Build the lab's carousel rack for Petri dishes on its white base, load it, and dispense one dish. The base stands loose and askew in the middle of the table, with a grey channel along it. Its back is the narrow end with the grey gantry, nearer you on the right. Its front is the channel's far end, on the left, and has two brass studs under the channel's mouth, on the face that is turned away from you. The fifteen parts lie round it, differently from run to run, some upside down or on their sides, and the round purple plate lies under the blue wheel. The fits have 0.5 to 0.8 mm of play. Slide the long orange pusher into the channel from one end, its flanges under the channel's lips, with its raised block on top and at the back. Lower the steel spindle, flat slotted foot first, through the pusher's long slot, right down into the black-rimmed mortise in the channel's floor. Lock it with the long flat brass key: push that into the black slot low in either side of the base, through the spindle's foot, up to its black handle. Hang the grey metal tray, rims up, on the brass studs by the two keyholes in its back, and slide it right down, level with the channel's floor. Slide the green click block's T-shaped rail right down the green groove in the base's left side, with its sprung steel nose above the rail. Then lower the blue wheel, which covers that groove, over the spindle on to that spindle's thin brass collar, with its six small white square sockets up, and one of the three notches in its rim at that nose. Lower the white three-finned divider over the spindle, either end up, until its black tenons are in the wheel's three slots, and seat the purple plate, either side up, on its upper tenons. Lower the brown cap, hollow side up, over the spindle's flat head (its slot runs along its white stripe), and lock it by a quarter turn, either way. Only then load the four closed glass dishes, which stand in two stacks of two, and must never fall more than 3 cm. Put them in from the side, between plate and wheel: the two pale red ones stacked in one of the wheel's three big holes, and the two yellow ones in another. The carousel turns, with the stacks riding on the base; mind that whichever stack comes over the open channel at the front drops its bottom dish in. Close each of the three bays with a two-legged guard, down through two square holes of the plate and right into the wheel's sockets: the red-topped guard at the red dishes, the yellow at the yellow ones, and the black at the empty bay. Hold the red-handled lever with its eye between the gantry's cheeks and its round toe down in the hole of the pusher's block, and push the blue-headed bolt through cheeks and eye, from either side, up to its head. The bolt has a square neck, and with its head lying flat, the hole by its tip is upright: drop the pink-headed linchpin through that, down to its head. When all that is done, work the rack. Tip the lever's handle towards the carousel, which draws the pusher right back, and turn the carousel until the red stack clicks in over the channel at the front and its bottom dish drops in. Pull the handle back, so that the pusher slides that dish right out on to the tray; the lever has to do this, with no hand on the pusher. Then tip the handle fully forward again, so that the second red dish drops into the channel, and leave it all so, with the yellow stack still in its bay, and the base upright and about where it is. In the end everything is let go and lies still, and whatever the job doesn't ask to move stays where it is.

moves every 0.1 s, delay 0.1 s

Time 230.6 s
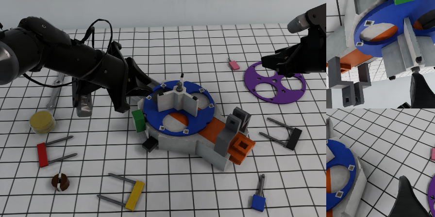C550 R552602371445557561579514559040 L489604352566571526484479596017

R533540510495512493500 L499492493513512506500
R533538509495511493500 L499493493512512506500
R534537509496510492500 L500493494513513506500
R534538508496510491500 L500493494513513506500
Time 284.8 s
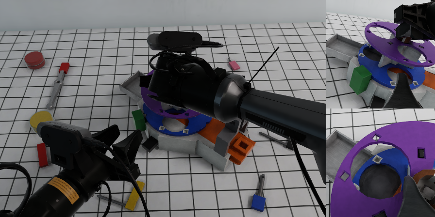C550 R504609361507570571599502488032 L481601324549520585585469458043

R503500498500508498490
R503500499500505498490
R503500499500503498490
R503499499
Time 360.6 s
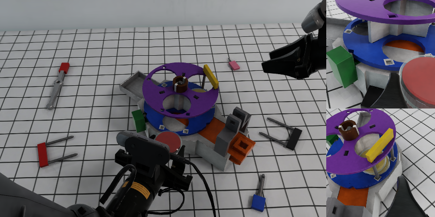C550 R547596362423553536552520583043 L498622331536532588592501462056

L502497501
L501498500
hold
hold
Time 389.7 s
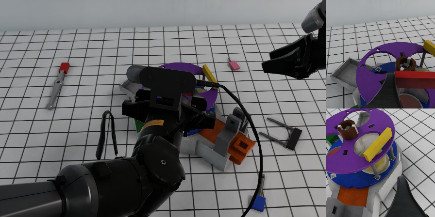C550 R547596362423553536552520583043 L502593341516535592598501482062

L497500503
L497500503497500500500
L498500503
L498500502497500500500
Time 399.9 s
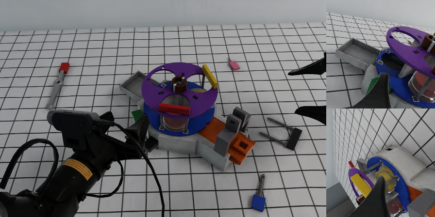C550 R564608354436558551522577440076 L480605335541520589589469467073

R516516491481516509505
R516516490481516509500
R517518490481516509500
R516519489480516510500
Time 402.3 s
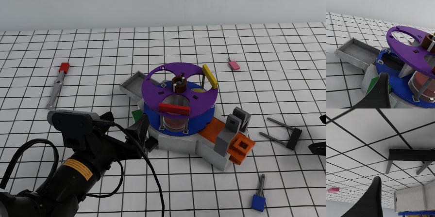C550 R579630342443572539446503416081 L480605335540520589589469467073

R498504498
R498504498
R498504498
R498504498
R499503499
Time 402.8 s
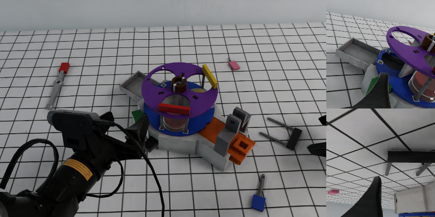C550 R579631342443573538446501416081 L480605335540520589589469467073

hold
hold
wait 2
R494507504
R489513507500500501500
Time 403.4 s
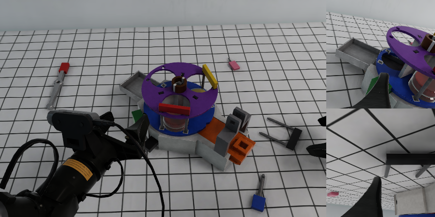C550 R578632342443573538445501416081 L480605335540520589589469467073

R490512507
R491512507
R492510507
R492510507
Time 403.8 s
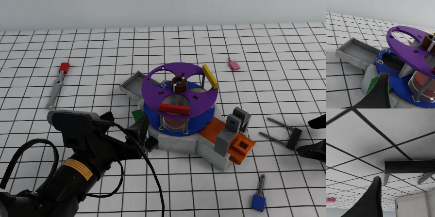C550 R575637344442572538444499417081 L480605335540520589589469467073

R493508507
R495507506
R496506506
R497504505
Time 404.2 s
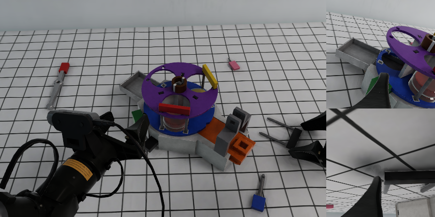C550 R572640345442573537444498417081 L480605335540520589589469467073

R498503506
R498505506
R499505505
R500505503
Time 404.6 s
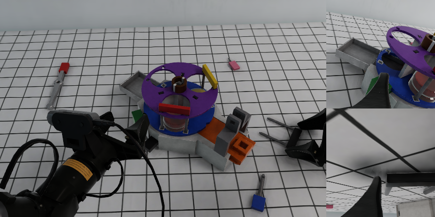C550 R571640346442572538445500417081 L480605335540520589589469467073

R501505501
R501505500
R501505500
R501505500
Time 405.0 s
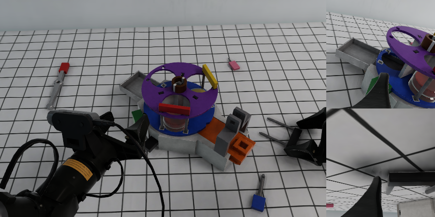C550 R571640346442571539444500417081 L480605335540520589589469467073

R501504500
R501504500500499499460
R501504500500499499460
R502504499500499499460
R502504499500500499460
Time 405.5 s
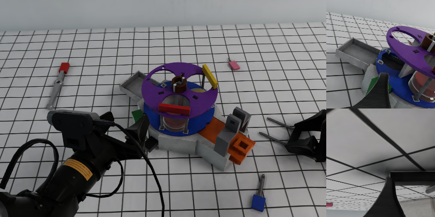C550 R570640347441571539445500417062 L480605335540520589589469467073

R502504499500500499460
R501503498499500499460
R501503498
R501503498
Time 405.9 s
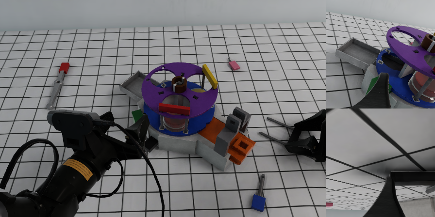C550 R570640347441571539445500417062 L480605335540520589589469467073

R501503499
R501502499
R501502499
R501502499
R501503499
R501503499
R501502499
R501502499
R501503499
R501503499
R501502499
R500491499500499500490
R500480499
R494466506504493497490
R489453513509487495490
R483443520514483494490
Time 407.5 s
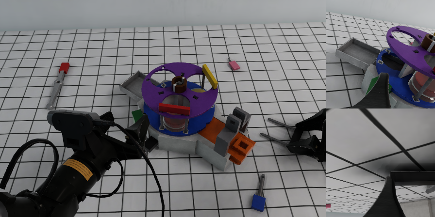C550 R571637348443574536450504414062 L480605335540520589589469467073

R479439521516480495490
R476440517515479495490
R475442514515479494490
R475444511515479493490
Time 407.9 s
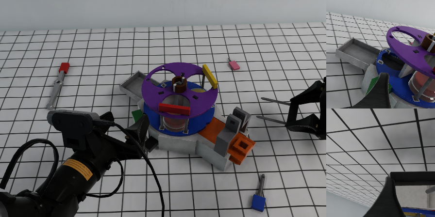C550 R566624355442573536470522407062 L480605335540520589589469467073

R475445509515479493490
R475445507514479492490
R476446506515480491490
R476446504515480491490
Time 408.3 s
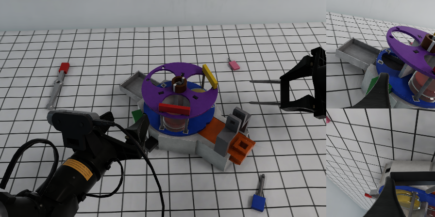C550 R559613360442574534493538408062 L480605335540520589589469467073

R477447503515481490490
R477448502516480490490
R477449501516480489490
R477450500517481489490
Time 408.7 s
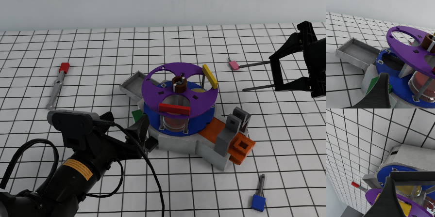C550 R553602364443575535516551416062 L480605335540520589589469467073

R477451500517481489490
R478453499517481489490
R478454499517481489490
R478458499517482489490
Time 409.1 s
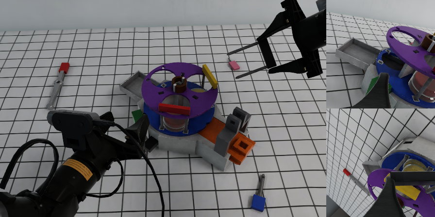C550 R546591367445575537538562432062 L480605335540520589589469467073

R477462499516482489490
R477466499516482489490
R477469499516482489490
R477472499517482489490
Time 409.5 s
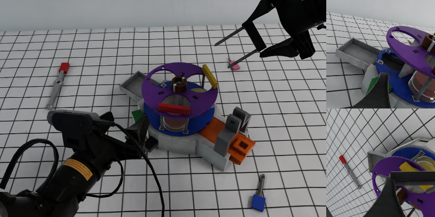C550 R538584369447575540558566452062 L480605335540520589589469467073

R477473500517482489490
R477475500517482489490
R476477501517482489490
R476479500517482489490
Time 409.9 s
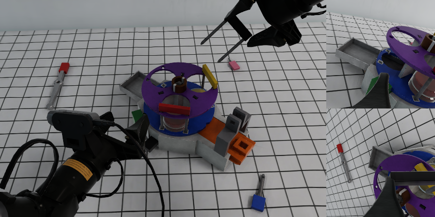C550 R530581371447574542573565477062 L480605335540520589589469467073

R476480500517482489490
R476482500517483489490
R476482501518483490490
R476483501518483490490
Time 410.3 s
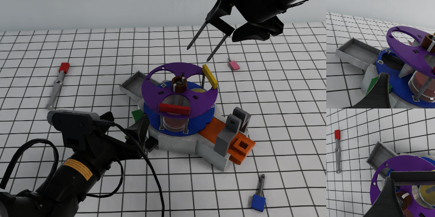C550 R522581371448574542582558499062 L480605335540520589589469467073

R476484501518482490490
R476485500518482490490
R476485500518482489490
R476486499518483490490
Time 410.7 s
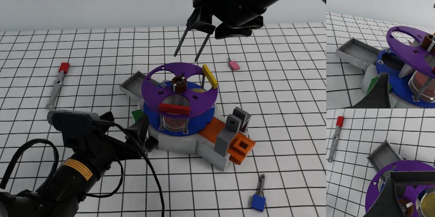C550 R512584372447573542585545529062 L480605335540520589589469467073

R475487499517483490490
R475488499517483490490
R475489498517482490490
R476490497518482490490
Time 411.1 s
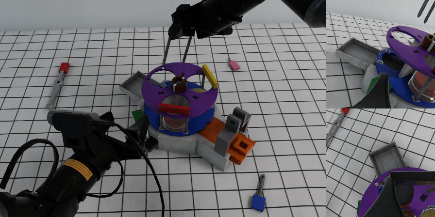C550 R504587372447574542581528552062 L480605335540520589589469467073

R477490497517483491490
R484487498513489494490
R488489498511491496490
R490488498510493497490
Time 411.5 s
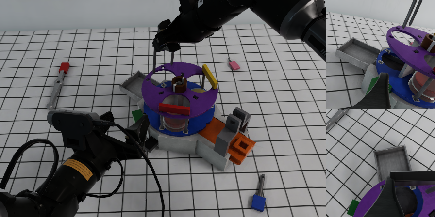C550 R497591371447573542573514567062 L480605335540520589589469467073

R491487498509493497490
R493487498508495498490
R495488497506496499490
R497487498505497500490
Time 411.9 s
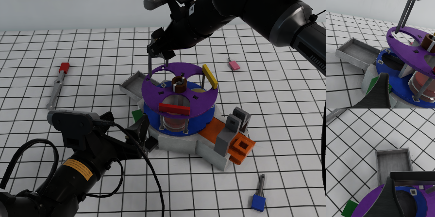C550 R494593371447573543568506573062 L480605335540520589589469467073

R498487498505498500490
R498489497504498500490
R497490497504498500490
R499488496503499501490
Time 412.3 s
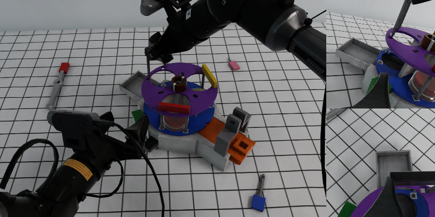C550 R493594371446572544566503575062 L480605335540520589589469467073

R500487496
R502486496
R502481498502501502490
R502480498502501502490
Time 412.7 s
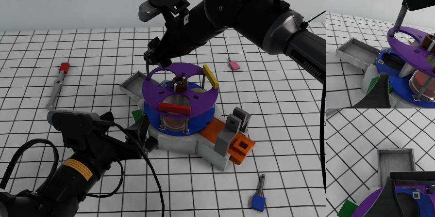C550 R492596371447573543565503576062 L480605335540520589589469467073

R502479498502501502490
R502480498502501502490
R502483498
R501488499
